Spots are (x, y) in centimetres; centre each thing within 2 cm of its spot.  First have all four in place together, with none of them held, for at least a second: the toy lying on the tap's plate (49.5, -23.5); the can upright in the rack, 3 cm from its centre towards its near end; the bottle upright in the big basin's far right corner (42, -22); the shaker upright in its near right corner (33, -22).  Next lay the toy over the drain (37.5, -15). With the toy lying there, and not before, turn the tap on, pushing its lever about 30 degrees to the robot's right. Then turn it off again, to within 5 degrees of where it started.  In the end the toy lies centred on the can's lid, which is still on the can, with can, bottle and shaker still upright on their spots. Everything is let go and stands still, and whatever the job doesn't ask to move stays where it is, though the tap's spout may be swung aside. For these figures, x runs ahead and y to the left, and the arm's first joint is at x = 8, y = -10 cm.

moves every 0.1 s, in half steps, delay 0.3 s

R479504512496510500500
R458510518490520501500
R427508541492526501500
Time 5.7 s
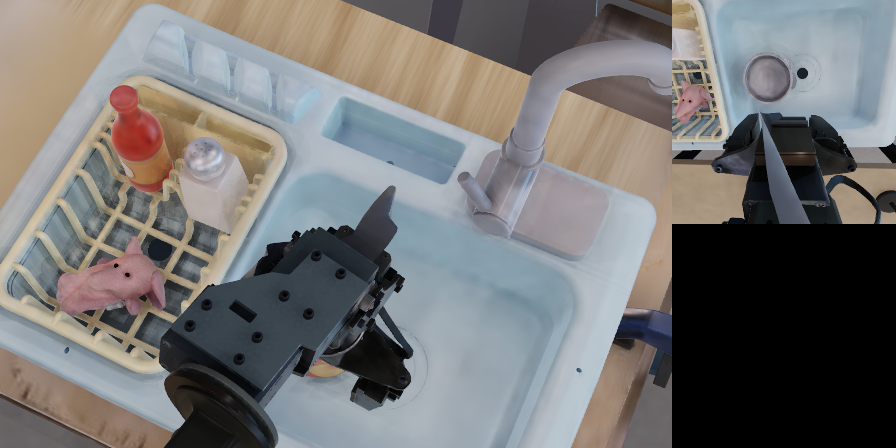C566 R497650300497600509414493551052

R412508557494536499500
R401508560492534499500
R402510552488534499500
R415514541488532499500
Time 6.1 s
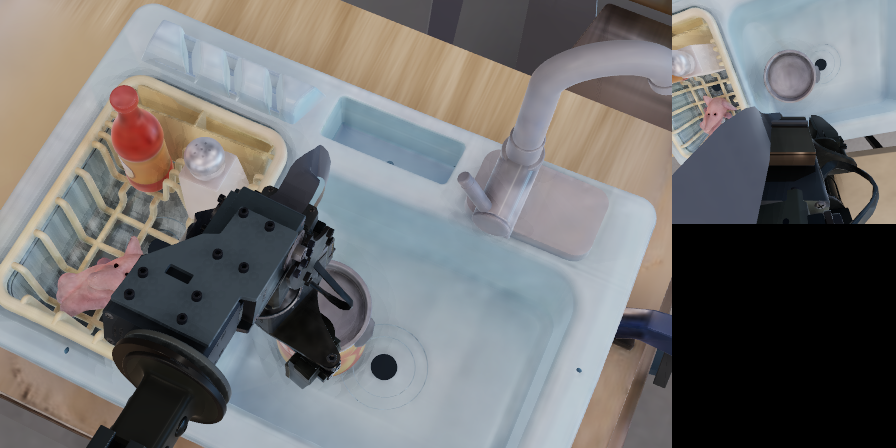C566 R484651307497600507429493570052

R428518535488528499500
R451524527492518499500
R466532521496506498500
R483538504494502497500
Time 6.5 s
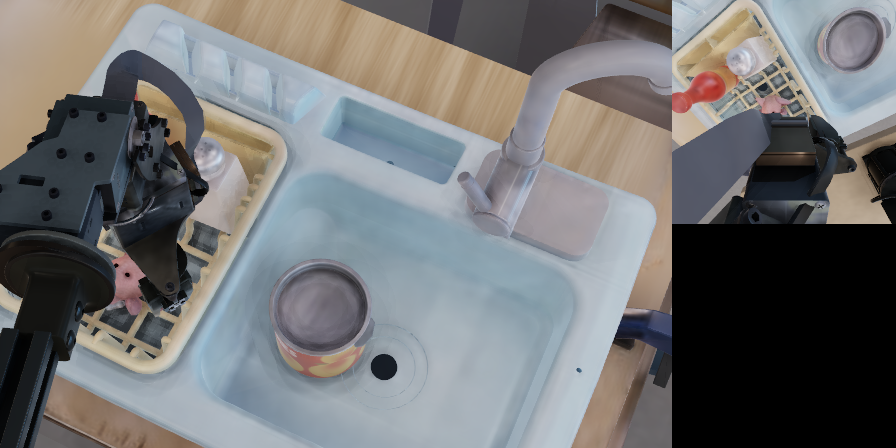C566 R467653318497600504453495588052

R497540492492498497500
R505526490494500497500
R505514488492500497500
R505508492
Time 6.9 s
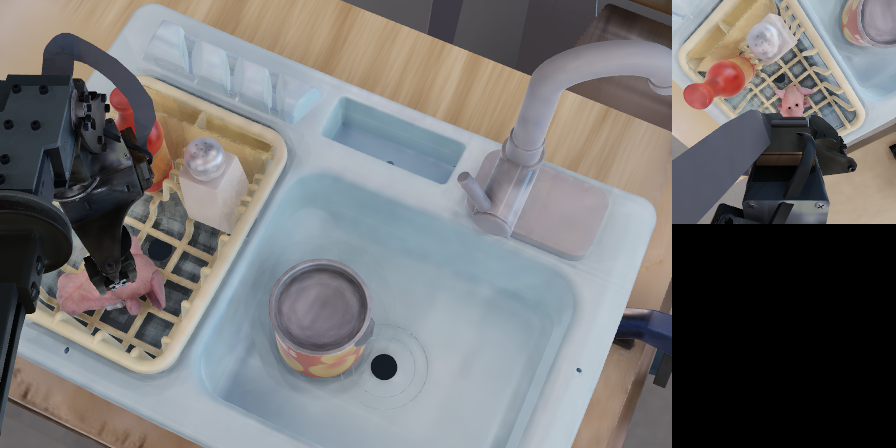C566 R462658321496600504455495589052

R503508492
R505506492
R505506492
R503506494
R503504494
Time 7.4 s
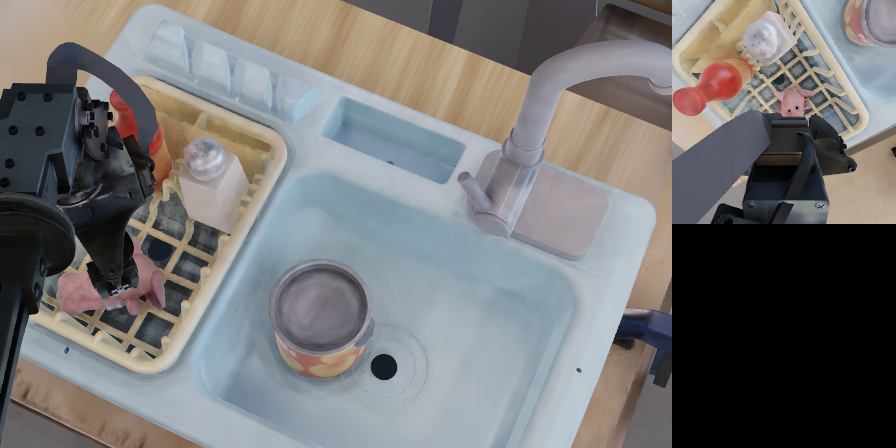C566 R462659321497600503455496589052

R502502496
hold
hold
R500518498
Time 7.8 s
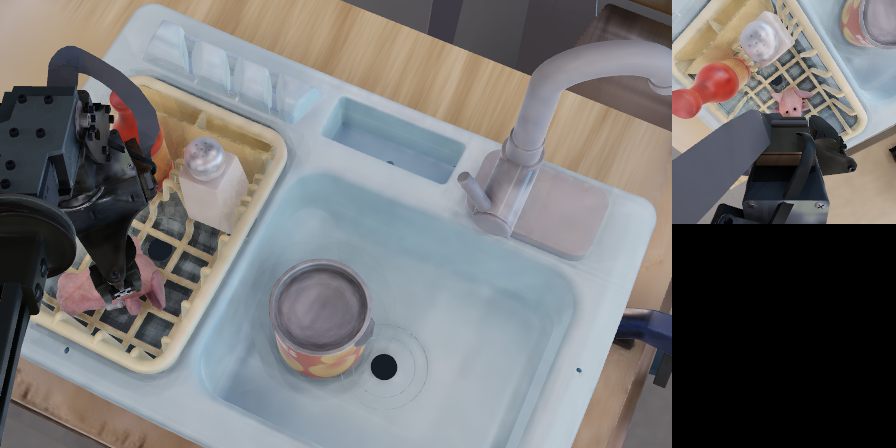C566 R462660321498600502455497589052

R500536498502500500500
R500546500
R498548500
R498538500
R500528498
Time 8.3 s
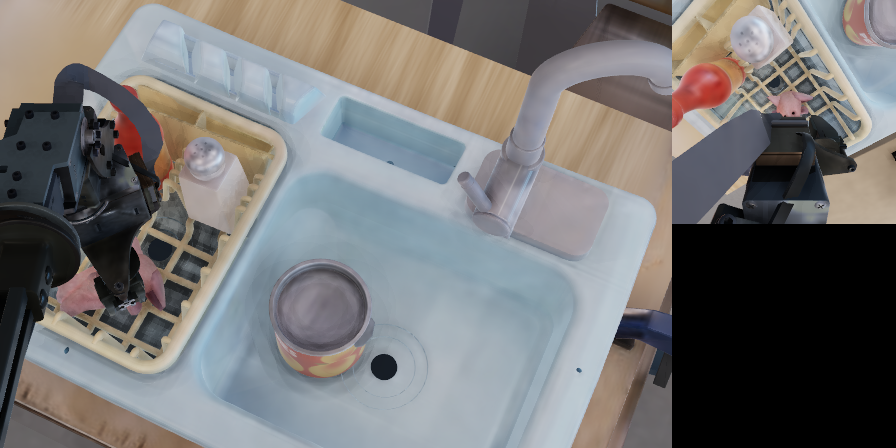C566 R462667320498600502455497589052

R500522500
R498522500
R498514500500500502460
R500504502500500500460
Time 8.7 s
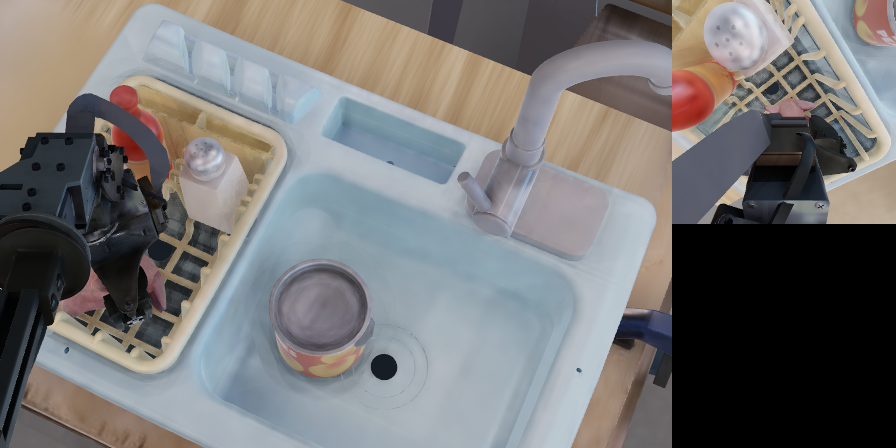C566 R462672320498600501455498589052

R500504502500500500463
R500502502500500502465
R500502502500500500465
R500502502502500500465
